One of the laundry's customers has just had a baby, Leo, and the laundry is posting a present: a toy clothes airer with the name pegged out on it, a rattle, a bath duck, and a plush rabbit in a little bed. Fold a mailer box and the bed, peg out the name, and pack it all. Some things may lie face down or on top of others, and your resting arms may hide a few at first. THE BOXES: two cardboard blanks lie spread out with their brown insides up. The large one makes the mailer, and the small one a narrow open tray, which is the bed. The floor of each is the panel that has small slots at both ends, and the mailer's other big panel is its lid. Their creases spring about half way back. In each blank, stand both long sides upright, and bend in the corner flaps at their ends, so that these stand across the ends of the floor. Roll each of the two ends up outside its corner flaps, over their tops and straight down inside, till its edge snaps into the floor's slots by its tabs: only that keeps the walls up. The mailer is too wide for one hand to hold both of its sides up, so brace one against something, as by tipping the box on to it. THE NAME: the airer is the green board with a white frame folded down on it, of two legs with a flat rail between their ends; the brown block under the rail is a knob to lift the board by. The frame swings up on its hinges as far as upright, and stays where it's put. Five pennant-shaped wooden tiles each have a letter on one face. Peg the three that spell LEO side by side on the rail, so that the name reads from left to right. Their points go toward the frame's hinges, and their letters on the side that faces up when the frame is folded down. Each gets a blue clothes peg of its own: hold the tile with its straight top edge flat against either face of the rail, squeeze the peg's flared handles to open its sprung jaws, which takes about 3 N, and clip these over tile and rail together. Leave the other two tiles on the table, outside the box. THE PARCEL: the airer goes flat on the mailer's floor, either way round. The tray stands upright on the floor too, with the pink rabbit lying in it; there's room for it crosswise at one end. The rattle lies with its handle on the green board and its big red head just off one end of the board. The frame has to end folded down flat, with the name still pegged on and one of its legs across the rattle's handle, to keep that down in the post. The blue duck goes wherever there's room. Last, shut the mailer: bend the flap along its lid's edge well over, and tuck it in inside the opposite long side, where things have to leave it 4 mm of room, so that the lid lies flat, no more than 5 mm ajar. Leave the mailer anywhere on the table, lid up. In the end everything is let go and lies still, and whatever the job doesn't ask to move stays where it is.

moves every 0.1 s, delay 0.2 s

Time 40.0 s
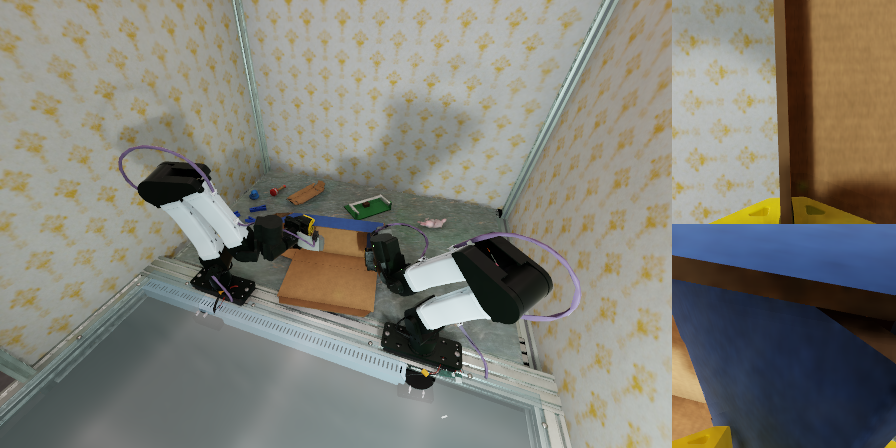C540 R533658403499543590600497503035 L482638418559508580498600492002

R509487511511518502492
R510485513509513503492
R509484513507508504495
R509485514506506503500
R508485514506506503500
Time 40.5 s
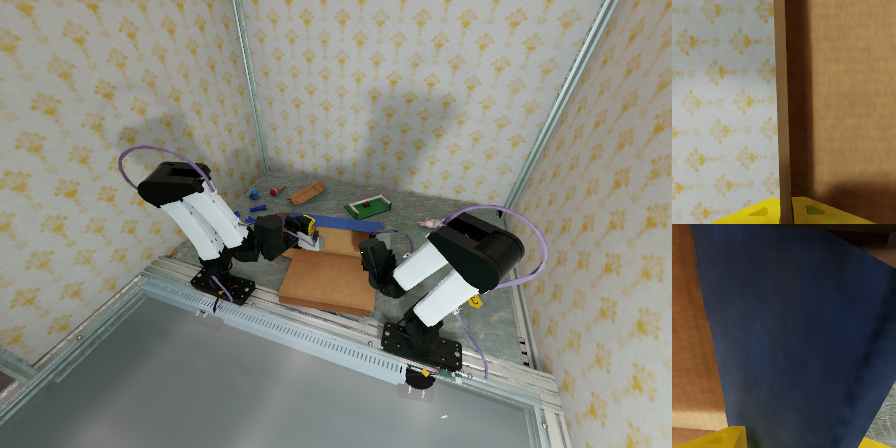C540 R535659404514538592599495487026 L482638418559508580498600492002

R507485513506506503489 L498500500
R505486511506505502489 L498500500
R506486510506505501494 L497500501
R503486510505504501500 L497500501
R503486509505504501500 L497500501
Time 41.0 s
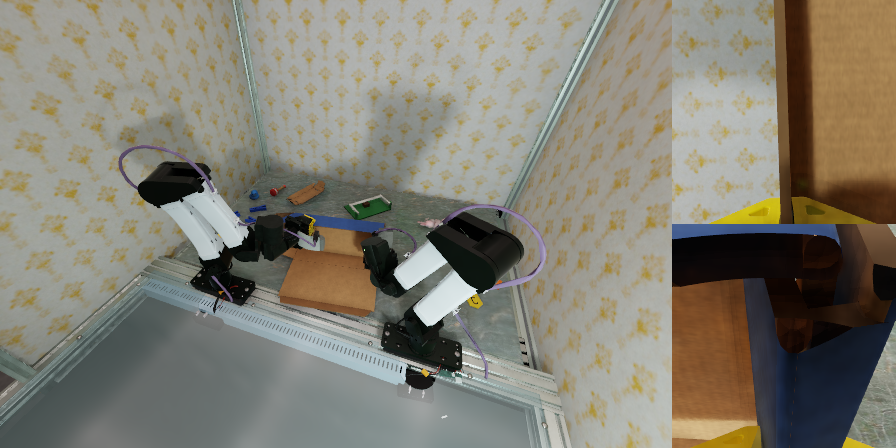C540 R536658405515537592599497485015 L483638418560508580498600492002

R503487509505504501500 L497500501
R502490507504503501500 L497500501
R502495503 L497500501
R501498501 L498500500
R501499500 L498500501
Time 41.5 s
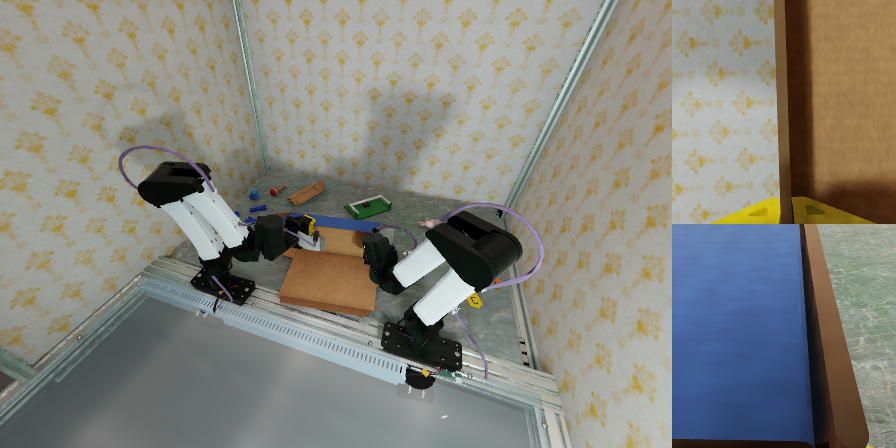C540 R537655408516534593599500483015 L483638418560508580498600492002

L498500501
L498500501
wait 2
R501500500500501499486
R501500500500501499486
R500501500500500500493
R500501500499500500493
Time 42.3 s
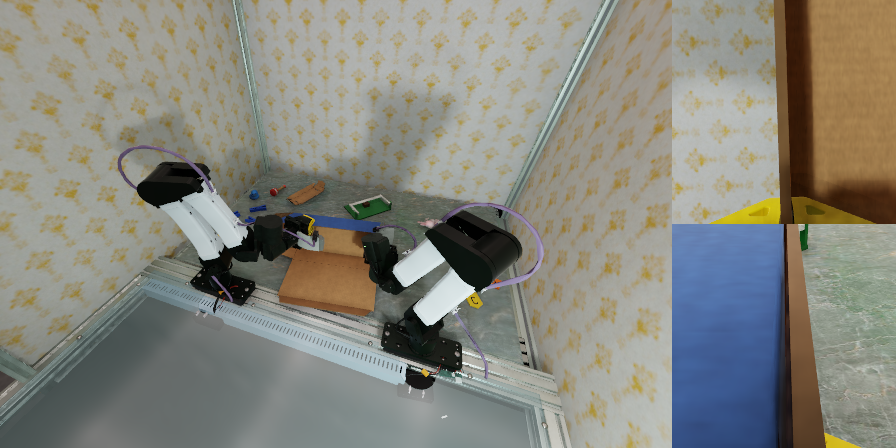C540 R537655408518533593598499482008 L482638418560508580498600492002

R500501500499500500493
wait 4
R500500502496500500493 L501499505496500501520
R501500505492500501493 L502499510492500502520
R502500507488499502493 L504496514488500501514
R503502507485499504493 L508490517484499497500
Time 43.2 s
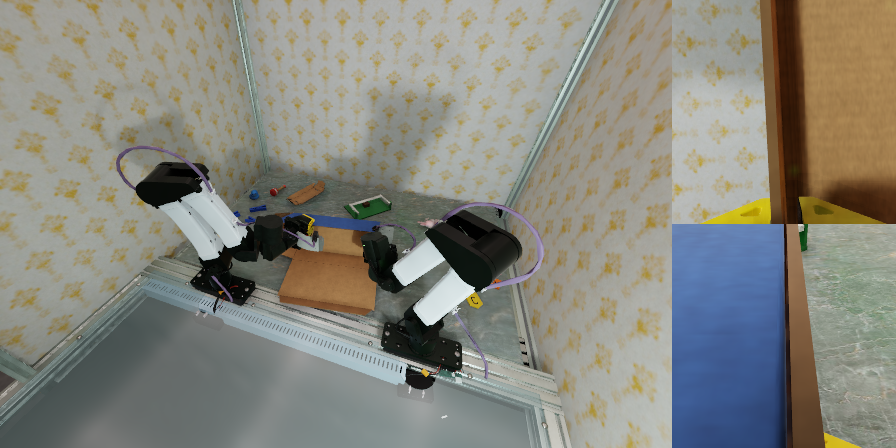C540 R537654409518534592598498481008 L482639418560510580494599491014

R503504507482499505493 L510490517481499497500
R501506507480499507493 L510491516479499497500
R501508507478498508493 L510490514477500496500
R501510506477499509493 L510490512476500496500
R500513506476499510493 L511490509474500496500
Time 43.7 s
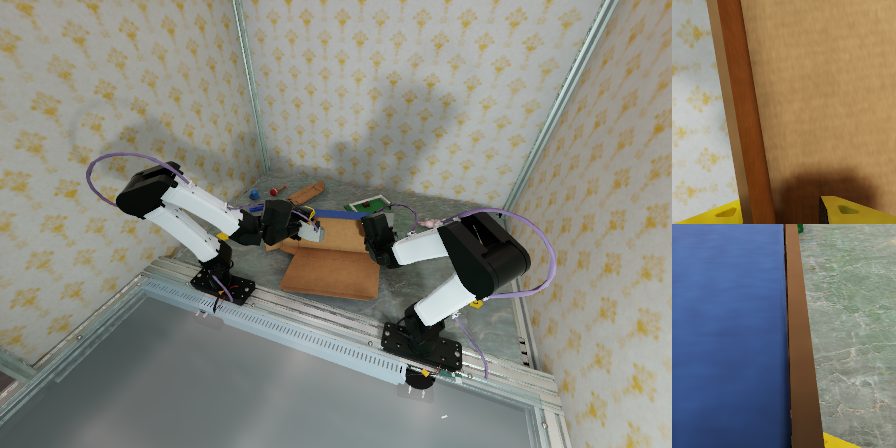C540 R539651415520549585598495480008 L482639425556528578487596475022

R498515506475499511493 L512489508473500496500
R499517503474499512493 L513487506471499493500
R498517501473499512493 L513486506468497491500
R499517498472499513493 L511486506464491486500
R499516496471499513493 L509484508461486483500
